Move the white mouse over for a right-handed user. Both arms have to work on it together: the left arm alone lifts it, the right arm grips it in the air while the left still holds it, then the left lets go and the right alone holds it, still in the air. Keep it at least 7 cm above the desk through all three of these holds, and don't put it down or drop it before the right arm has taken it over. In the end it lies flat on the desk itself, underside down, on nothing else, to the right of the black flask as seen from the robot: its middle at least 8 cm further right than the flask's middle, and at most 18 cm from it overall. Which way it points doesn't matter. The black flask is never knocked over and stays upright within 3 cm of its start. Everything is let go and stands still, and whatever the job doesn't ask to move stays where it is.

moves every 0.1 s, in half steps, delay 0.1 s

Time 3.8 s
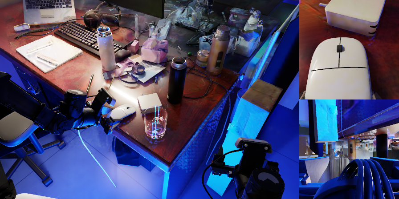C545 R564637337513526596401497515088 L472657385569550552560500420058

L496504503500498500489
L496504503500498500489
L496502503
L496502503
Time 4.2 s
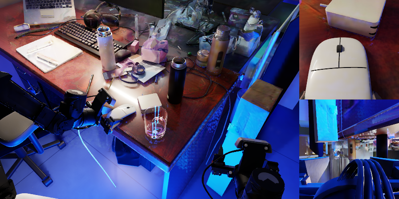C545 R564637337513526596401497515088 L472657385569550552560500420058

L498502500
L498502500
hold
R492492503498492498500 L496482501
R485484506495486495500 L496460499
R472460513492472491500 L499420496500516502490
R464444518490460487500 L503386495504532499490
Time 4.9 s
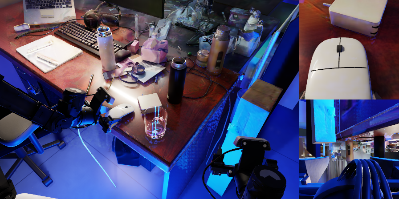C545 R563636338508530595400498509088 L470653385568552552561499421058

R456440519485450484500 L525368480506554501490
R452448518483444482500 L541372465505568503490
R454460514481440483500 L569394448503576504490
R455470511481440483500 L581414438503578504490
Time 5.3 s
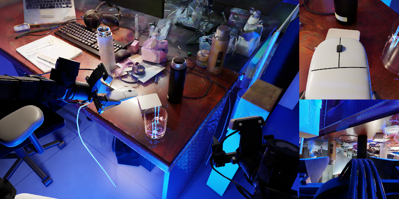C545 R556626342484539591402506480088 L475630385580551532536503407058

R457482509481440483500 L602444429503578504490
R459488507481440481500 L613460423503576504490
R458496505481440483500 L625478419504576501490
R458500503479440483500 L628490417502574500490
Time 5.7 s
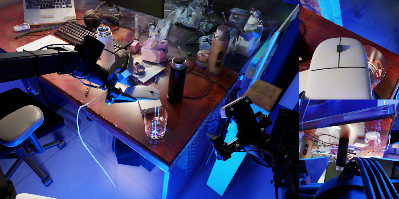C545 R550622345459553574416510446088 L495621376584555495491506401058

R458500501482446487500 L613500421502566500490
R462498500486452488500 L596502428500558498490
R467498499491466493500 L562496447499544496490
R472496500493476495500 L540490459497532494490
